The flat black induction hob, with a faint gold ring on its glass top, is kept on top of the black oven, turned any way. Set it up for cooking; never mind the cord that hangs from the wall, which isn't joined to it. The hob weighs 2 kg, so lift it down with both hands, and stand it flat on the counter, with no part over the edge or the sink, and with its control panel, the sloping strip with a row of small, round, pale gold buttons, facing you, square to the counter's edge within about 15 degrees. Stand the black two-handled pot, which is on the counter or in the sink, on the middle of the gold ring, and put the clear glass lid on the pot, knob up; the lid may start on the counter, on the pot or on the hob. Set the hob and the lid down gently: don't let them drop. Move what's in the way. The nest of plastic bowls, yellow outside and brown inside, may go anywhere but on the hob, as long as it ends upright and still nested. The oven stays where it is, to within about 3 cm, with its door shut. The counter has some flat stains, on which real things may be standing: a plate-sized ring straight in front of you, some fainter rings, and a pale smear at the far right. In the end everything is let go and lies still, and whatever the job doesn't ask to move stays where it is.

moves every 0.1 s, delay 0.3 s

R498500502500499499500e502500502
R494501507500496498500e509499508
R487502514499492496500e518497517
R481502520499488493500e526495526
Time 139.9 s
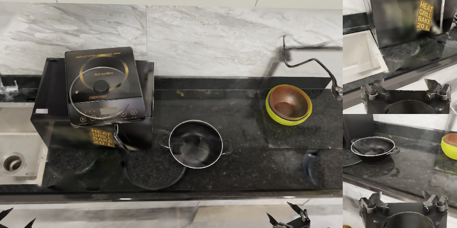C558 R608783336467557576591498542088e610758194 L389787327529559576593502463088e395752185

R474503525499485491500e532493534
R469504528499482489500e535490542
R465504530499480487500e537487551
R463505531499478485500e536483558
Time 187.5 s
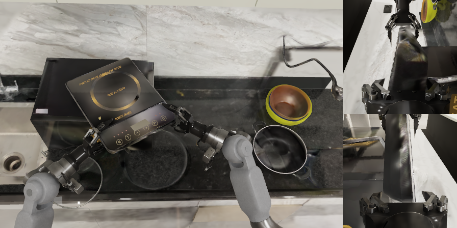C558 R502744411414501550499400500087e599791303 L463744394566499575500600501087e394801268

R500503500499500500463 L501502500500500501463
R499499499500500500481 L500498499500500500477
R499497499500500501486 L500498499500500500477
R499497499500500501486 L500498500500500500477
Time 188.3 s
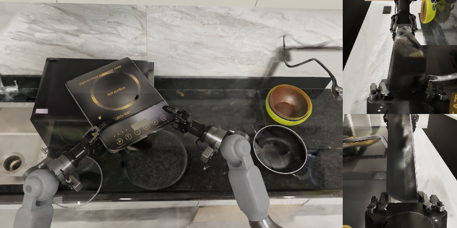C558 R502745412414501551499400501054e599791303 L463745395566500575499600501063e394801270

R500478498506500502490e507491503 L501480499506500501490
R500475497506500503490 L501477498507501500490
R500475497506499502490 L501477498507501500490
R500480497505499502490 L501482498505500499490
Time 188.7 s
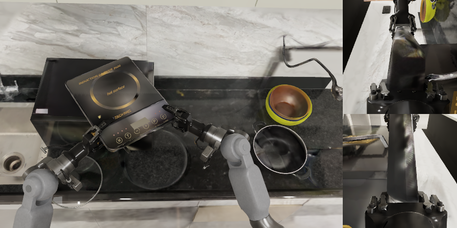C558 R501743412414499551499400497054e600790304 L463743395566499575497600504063e393800271

R500485497503499502490 L501486498504500499490
R500488497502499502490 L500489498
R500489497 L500489498
R500489497 L500489498
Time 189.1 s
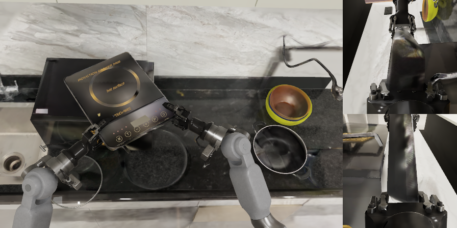C558 R501740412414498551499400494054e600789304 L463740395566497575497600506063e393800272

R500489497 L500489498
R499490498 L500490498
R499492498 L500492499
R499496499 L500495499
R499498499 L500497499
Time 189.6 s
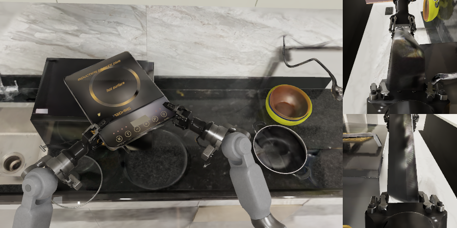C558 R502738412414496550500400493054e600789304 L463739395566496575497600508063e394800272

L500498500
hold
hold
hold
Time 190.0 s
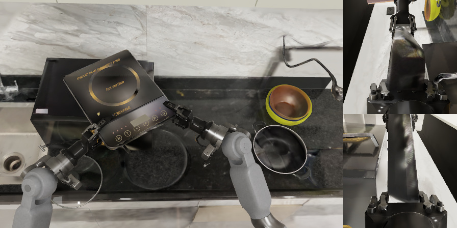C558 R502737412414495550501400493054e601789304 L463738395566495575497600509063e394800272

hold
R504501495500501500490 L504499497
R508501491500502500490 L508500494500502500490
R511502489 L511501492
R511504490500502499490 L511503492499502500490
R511505490e516496484 L511503492499502500490
R511505490500502499490e517495484 L511504492499503500490
R511506490499503499490 L511505492498503500490
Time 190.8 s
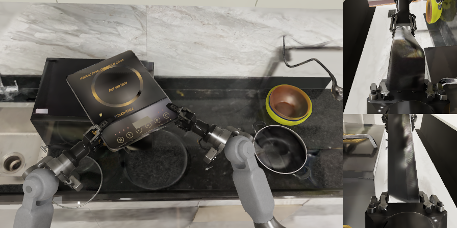C558 R506736407415494552502400492054e605789300 L467737392568494573498599510063e394800272

R510506491 L511505493
R511505491499502499490 L511504492499502501490
R511506490 L512504492
R511506490500502499490 L512505492499502501490
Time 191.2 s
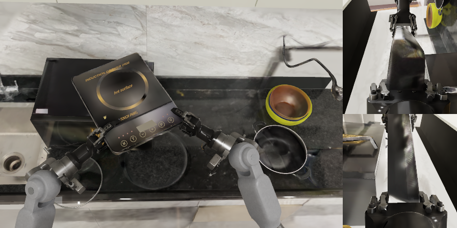C558 R510736403417494555502400492054e609788294 L470737389570494571498599510063e394801271

R511506490500503499490 L511505492498503501490
R511506490499503498490 L511505492498503500490
R511505490 L512505491
R511505490500502499490 L512505491499502501490
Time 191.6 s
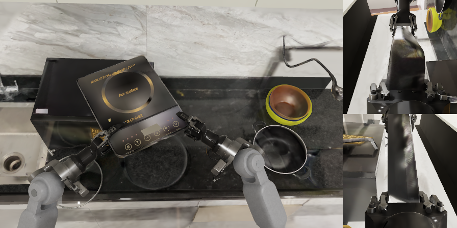C558 R514736399418494557502400492054e613787288 L474737386572494569498599510063e395801271

R511507491 L512506492499503501490
R511506491499502499490 L512505492499503501490
R512505490499503498490 L512504492498502501490
R512505490499503499490 L512504491498502501490
